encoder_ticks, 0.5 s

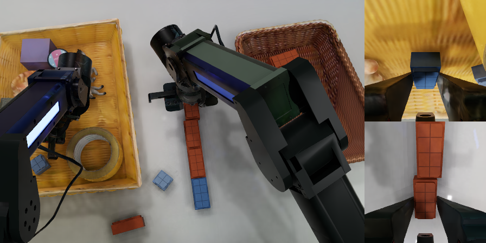R joints 17 158 112 -44 1 26, 445 -101 21, -2 -2 -100, 12 99 -2, 31. L joints -18 164 115 -42 -35 -94, 478 222 23, 12 56 -82, -98 22 1, 31. Camera 210 -22 802, 25 -6 -97, -24 -97 0
2238,3847,3326,1542,2064,2339,31,1839,3916,3358,1572,1652,984,31

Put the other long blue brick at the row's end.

2241,3840,3320,1554,2060,2341,0,1839,3916,3358,1572,1653,984,0
